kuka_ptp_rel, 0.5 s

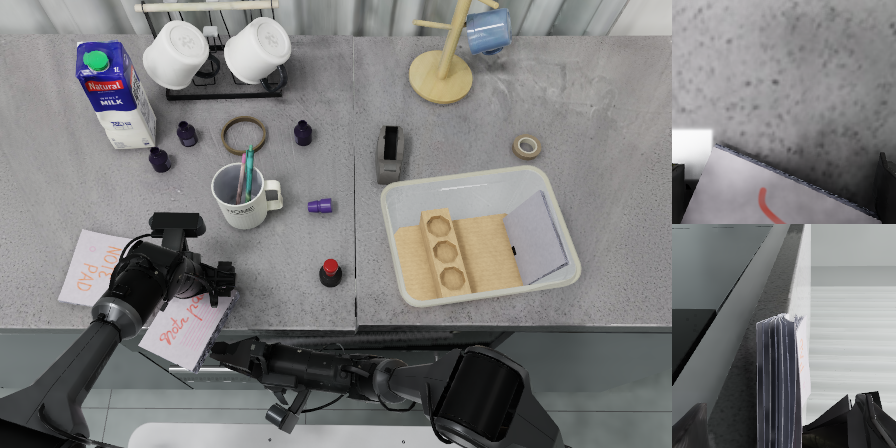R joints 60 119 -47 -24 -63 -77, 169 174 15, 15 98 -13, 2 13 99, 56. L joints -18 84 -51 5 43 -21, 297 235 12, 30 0 -96, 0 -100 0, 77. Camera -3 8 849, 44 0 -90, 1 -100 1

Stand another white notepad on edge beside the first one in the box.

R: PTP_REL {A1 0.00, A2 0.19, A3 -0.22, A4 -0.01, A5 -0.02, A6 -0.11}
R: GRIP(56.5)
L: PTP_REL {A1 3.99, A2 2.17, A3 -12.12, A4 -1.56, A5 12.48, A6 2.00}
L: GRIP(76.9)
